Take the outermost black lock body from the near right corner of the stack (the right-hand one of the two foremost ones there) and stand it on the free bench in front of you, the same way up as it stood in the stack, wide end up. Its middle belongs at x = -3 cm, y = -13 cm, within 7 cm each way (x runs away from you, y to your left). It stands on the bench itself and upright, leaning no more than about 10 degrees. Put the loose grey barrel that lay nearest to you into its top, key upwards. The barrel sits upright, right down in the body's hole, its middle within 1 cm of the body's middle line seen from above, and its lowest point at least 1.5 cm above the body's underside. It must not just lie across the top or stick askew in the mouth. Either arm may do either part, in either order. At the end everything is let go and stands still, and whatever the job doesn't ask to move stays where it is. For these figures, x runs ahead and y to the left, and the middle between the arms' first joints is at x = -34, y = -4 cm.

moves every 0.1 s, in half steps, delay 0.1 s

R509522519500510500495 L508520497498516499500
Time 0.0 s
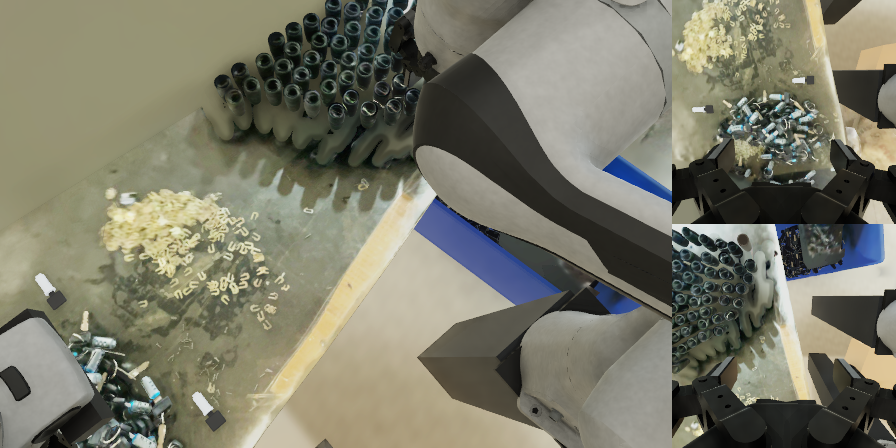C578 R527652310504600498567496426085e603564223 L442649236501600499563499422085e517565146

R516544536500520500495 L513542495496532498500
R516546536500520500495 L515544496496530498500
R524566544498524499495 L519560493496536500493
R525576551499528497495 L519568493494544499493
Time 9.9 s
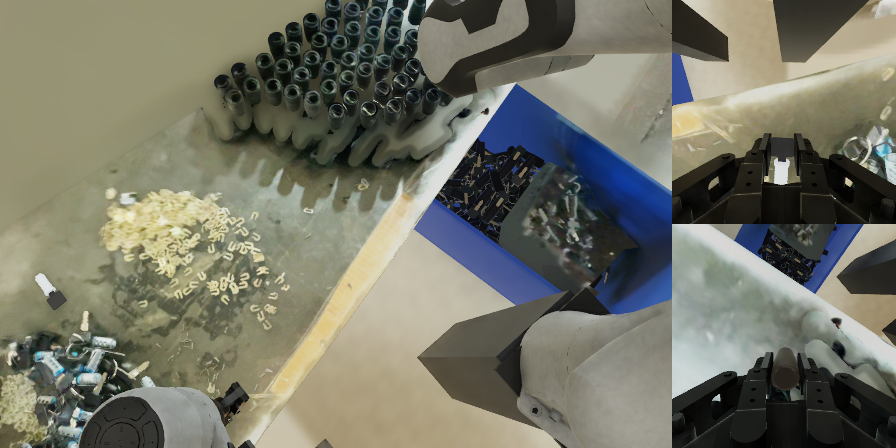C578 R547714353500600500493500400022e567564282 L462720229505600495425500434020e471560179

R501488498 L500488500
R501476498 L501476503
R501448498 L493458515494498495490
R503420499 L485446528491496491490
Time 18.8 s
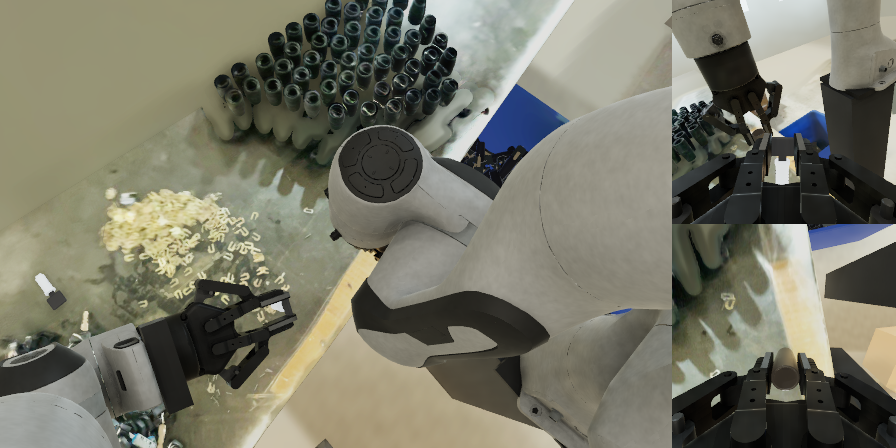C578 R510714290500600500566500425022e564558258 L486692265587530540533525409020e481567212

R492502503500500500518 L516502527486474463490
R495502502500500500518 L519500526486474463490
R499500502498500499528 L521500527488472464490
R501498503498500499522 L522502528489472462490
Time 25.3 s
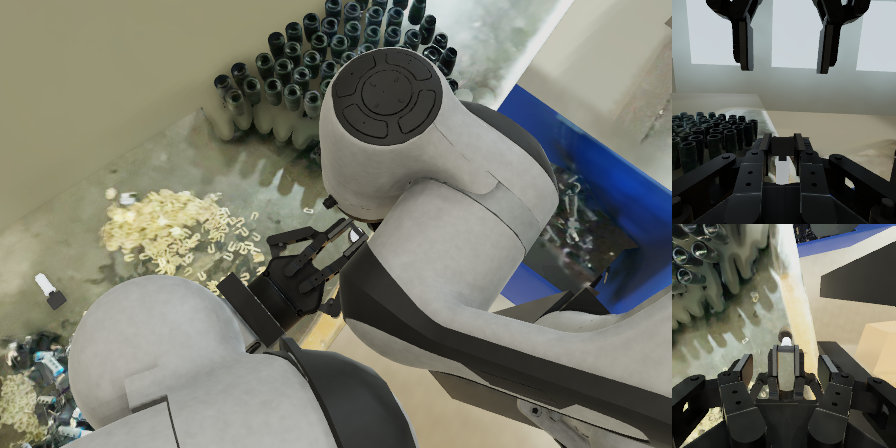C578 R509680291500600500566500424058e595559233 L507697289574499567567497426020e485582232

L501498507
hold
hold
hold
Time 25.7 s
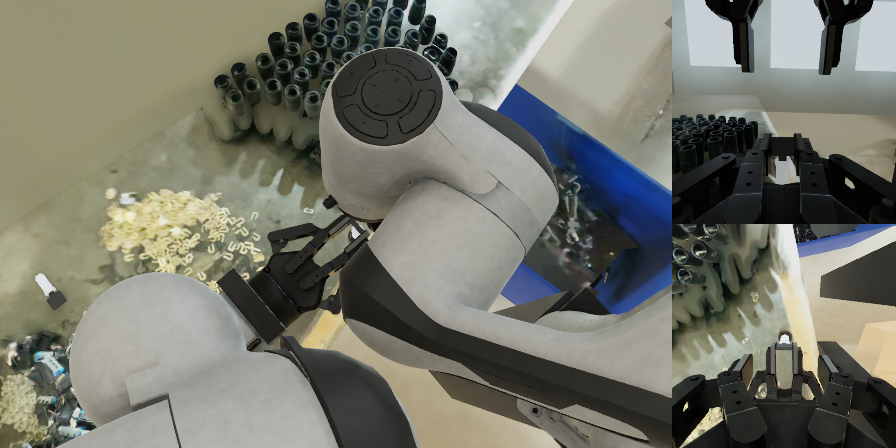C578 R509680291500600500566500424058e595559233 L507697290574499567567498426020e485582233

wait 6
L501502498
hold
L502504496
L501504498
L501504498
L501506498
L500506500
L500506500
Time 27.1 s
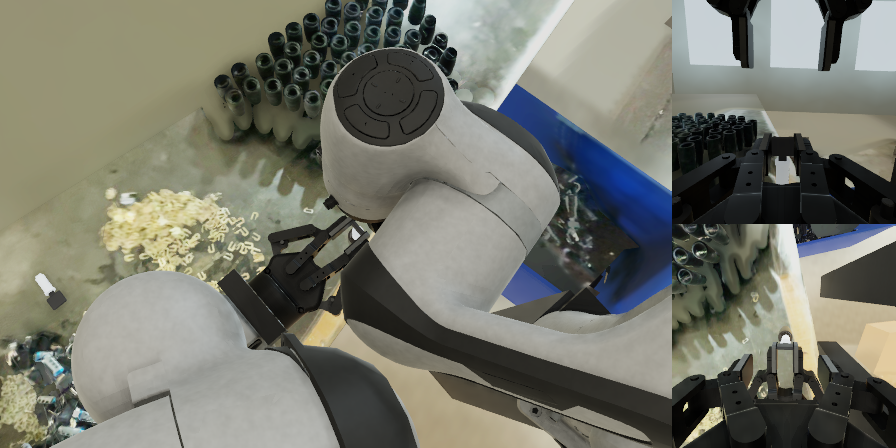C578 R509680291500600500566500424058e595560233 L507698289574499567567497426020e485582233

L500506500
L499506502
L499506502
L498506504
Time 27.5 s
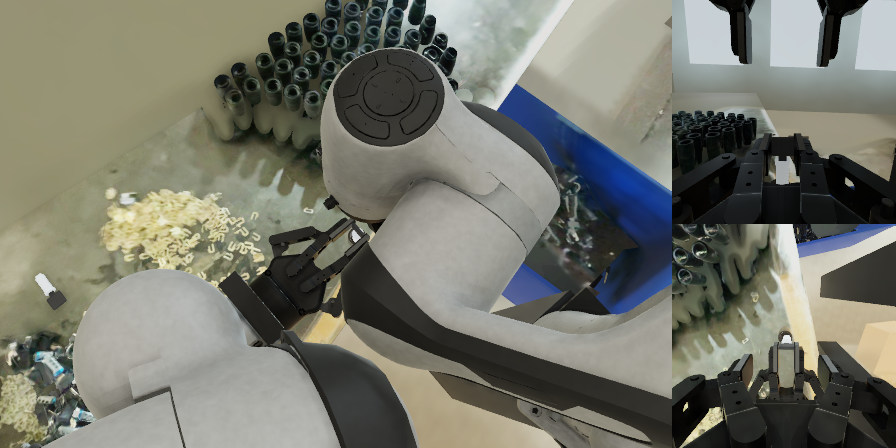C578 R509680291500600500566500424058e595560233 L507699289574500567567497426020e485583234

L498506504
L498508504
L498512504
L498516504
L498516504
L499514502
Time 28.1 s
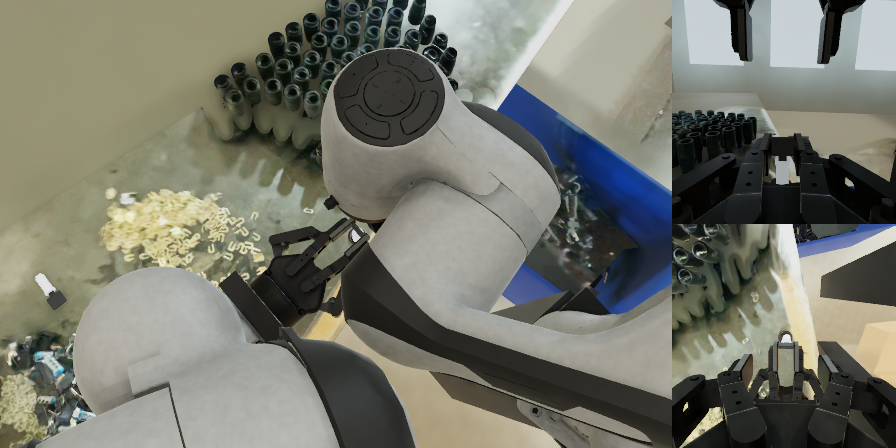C578 R509680291500600500566500424058e595560233 L507699289574500567567497426020e485584234

L498508504
L498502504
L497498505
L500496504
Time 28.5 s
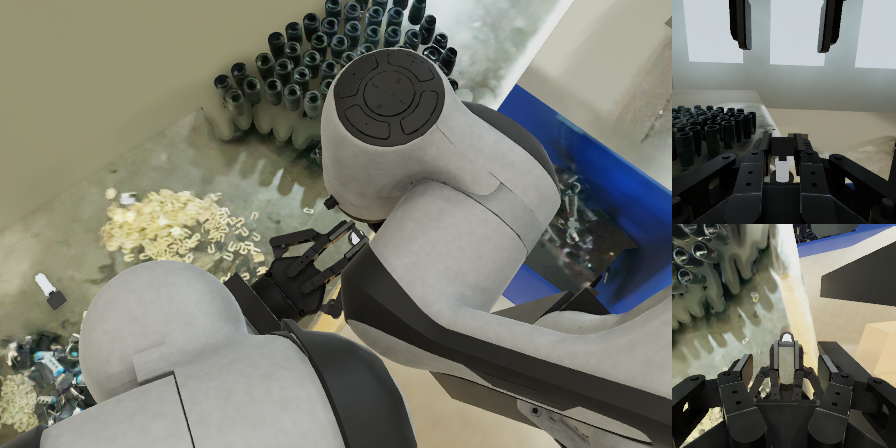C578 R509680291500600500566500424058e595560233 L507701289574500567567497426020e485585235

L500496504
hold
hold
hold
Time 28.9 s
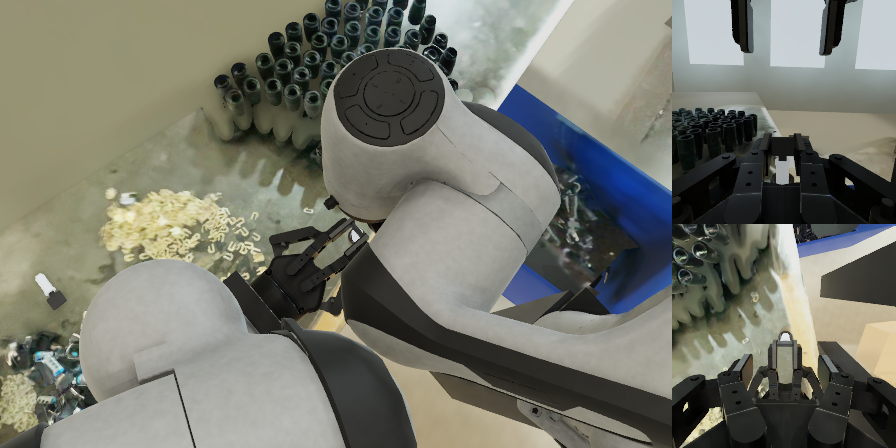C578 R509680291500600500566500424058e595560233 L507701289574499567567497426020e485585236

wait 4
L500504500
L500510500
L500516500
L498520499
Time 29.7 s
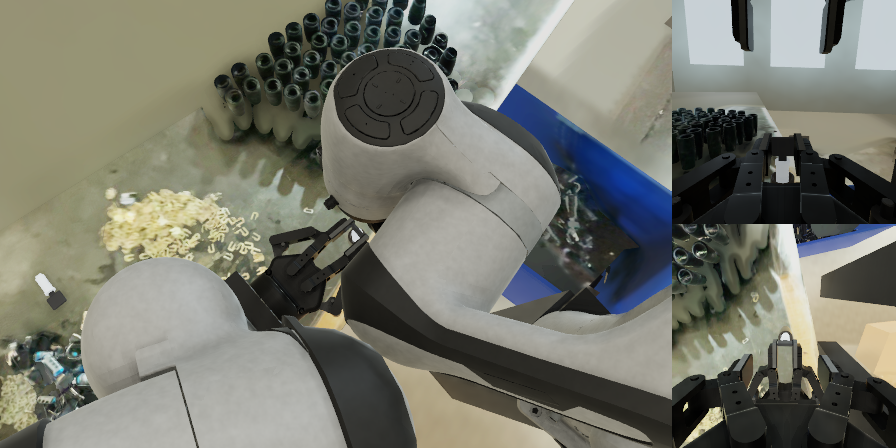C578 R509680291500600500566500424058e595560233 L507701289574499567567497426020e485586236

L498522499
L498522499
L500518500
L500514500
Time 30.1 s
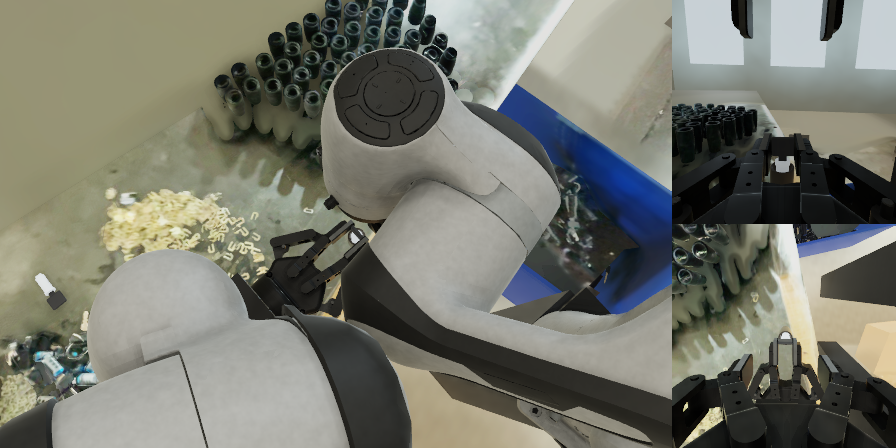C578 R509680291500600500566500424058e595560233 L507704289574499567567497426020e485588238

L499510502
L499506502
L499504502
hold
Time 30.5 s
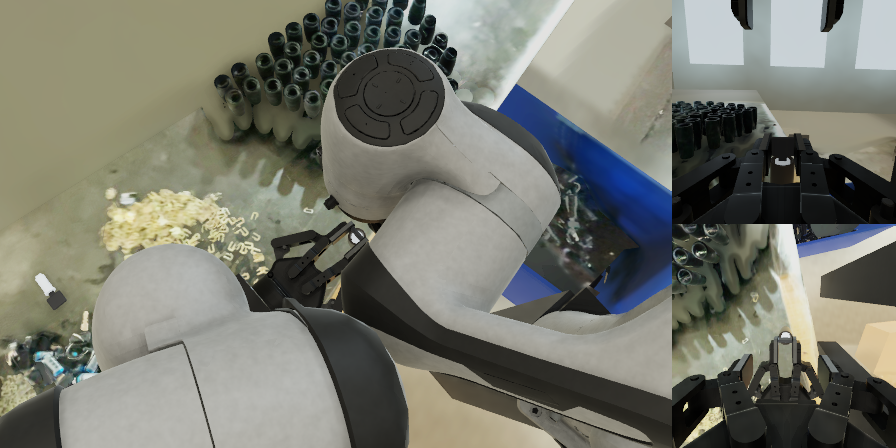C578 R509680291500600500566500424058e595560233 L507706289574499567567497426020e484590239

hold
hold
L498502499498500499525
L498502499498500499525
L498502499498500499525
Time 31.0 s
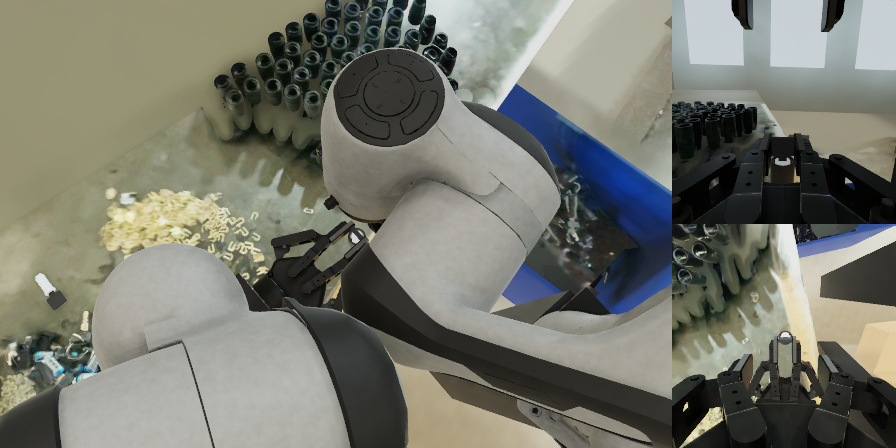C578 R509680291500600500566500424058e595560233 L507706289574499567567497426024e484590239

L498502499498500499517
L500502500500500500505
hold
hold
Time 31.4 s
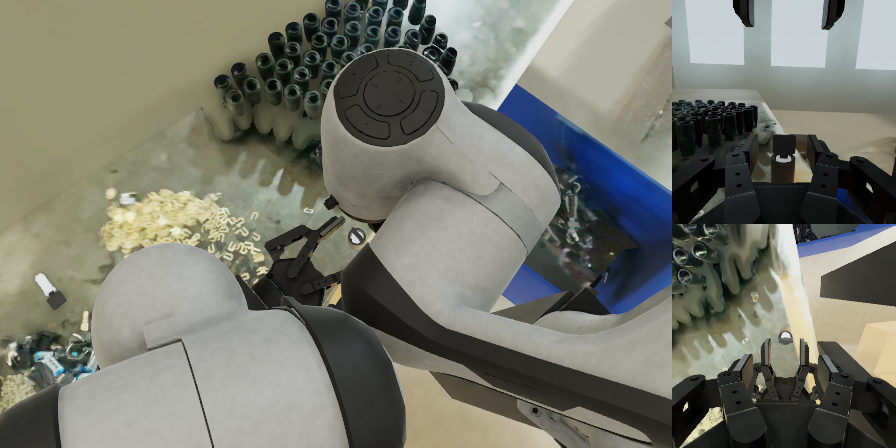C578 R509680291500600500566500424058e595560233 L507706289574499567567497426045e484590239

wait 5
L484486486
L469472472
L452446456
L444422439
L440396430
L443374427
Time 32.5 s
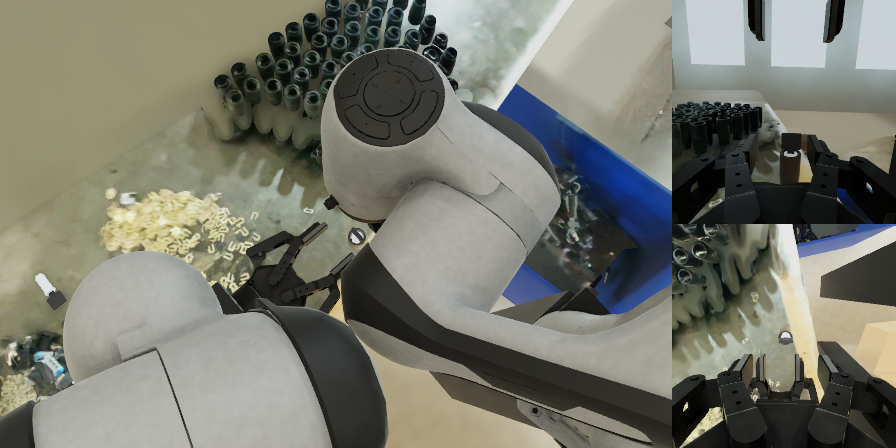C578 R509680291500600500566500424058e595560233 L499704286574499567567498426045e481588237

L467392443
L490418460
L508450473
L519474478492504498500
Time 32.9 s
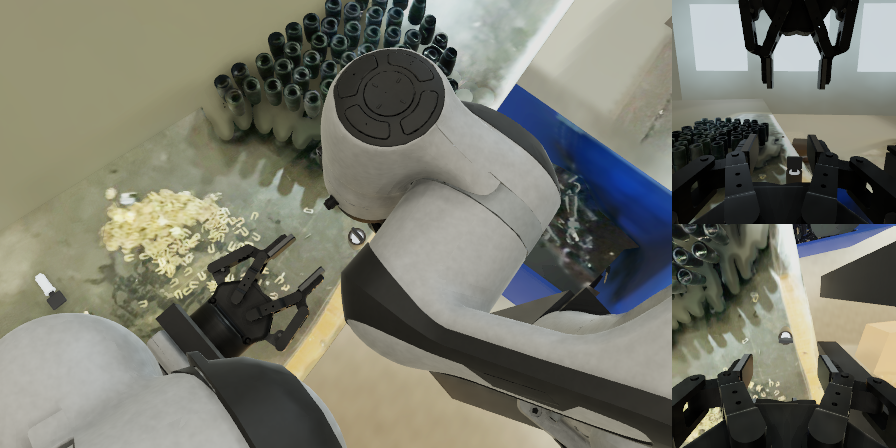C578 R509680291500600500566500424058e595560233 L492691280573497568568500427045e478579229

L518486480492506498500
L514488484494504499500
L508486493
L503488497
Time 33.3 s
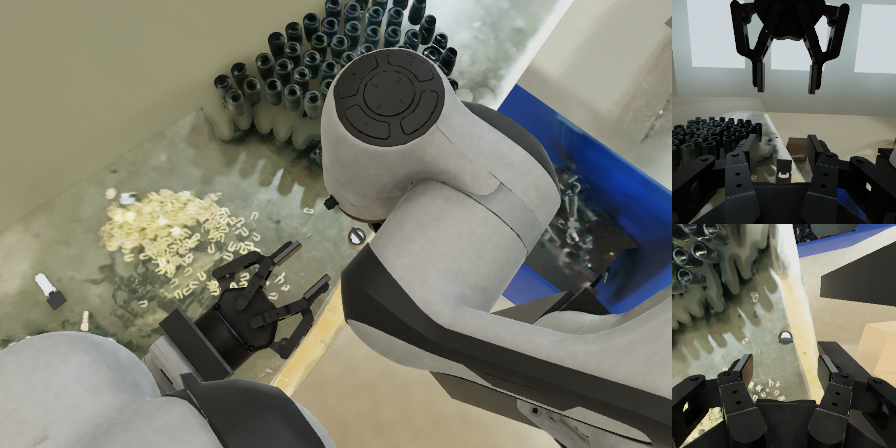C578 R509680291500600500566500424058e595560233 L494690278574499567567497426045e478577226

L500492500
L497496501
hold
L498504499
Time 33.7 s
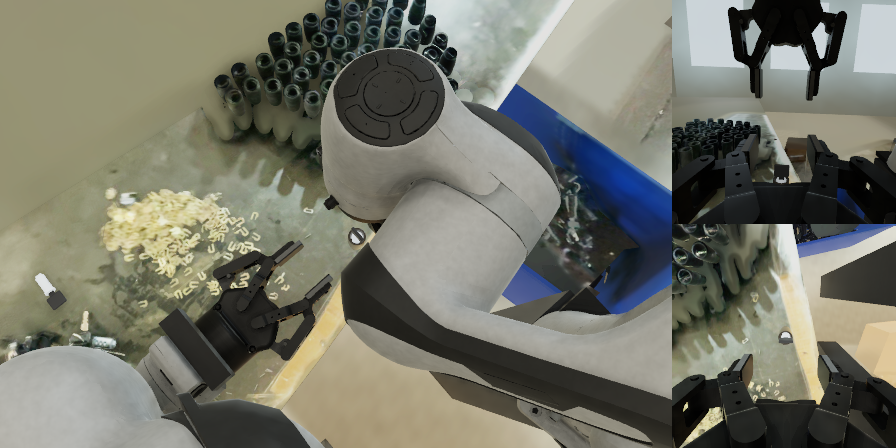C578 R509680291500600500566500424058e595560233 L494688278574499567567497426045e479575223

L500504500
L500504500
L500504500
L500504500
L500504500
L500504500
L500504500
L500504500
L500504500
L500504500
L500504500
L500504500
L500504500
L500504500
L500504500
L500504500
hold
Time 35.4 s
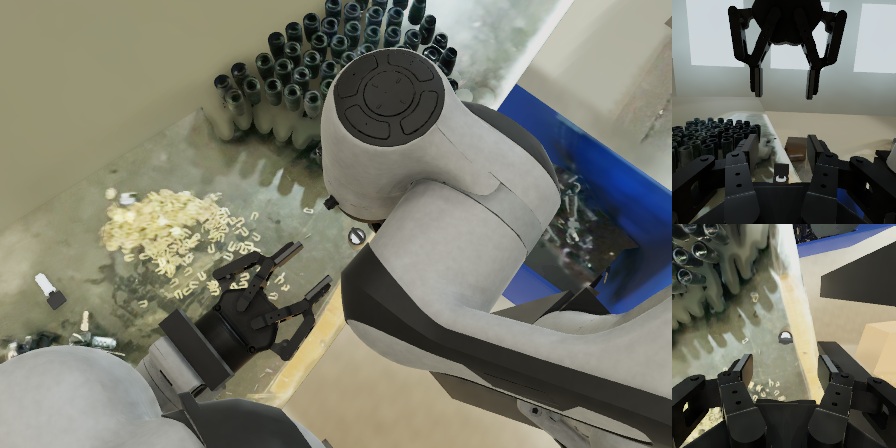C578 R509680291500600500566500424058e595560233 L494689277574499567567496426045e479575224

done
